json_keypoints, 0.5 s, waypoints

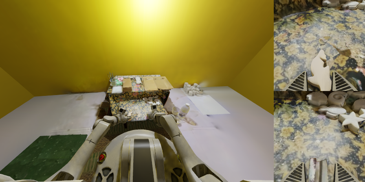R 547 -118 21, 64 6 -76, 10 -100 0, 53. L 523 119 19, 62 -35 -70, -49 -87 0, 45. Base. Camera 42 24 756, 78 0 -63, 0 -100 -1
{"right": {"points": [469.4, -125.7, 112.5, 543.1, -81.7, 21.0, 550.0, -154.2, 20.8]}, "left": {"points": [448.9, 161.3, 103.4, 507.3, 91.0, 19.1, 539.2, 147.6, 19.0]}, "base": [0.0, 0.0, 0.000]}

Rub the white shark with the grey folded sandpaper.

{"right": {"points": [472.6, -126.7, 109.4, 547.5, -88.6, 18.8, 553.8, -147.8, 18.6]}, "left": {"points": [448.9, 161.2, 103.3, 508.4, 92.8, 19.1, 538.1, 145.6, 18.9]}}
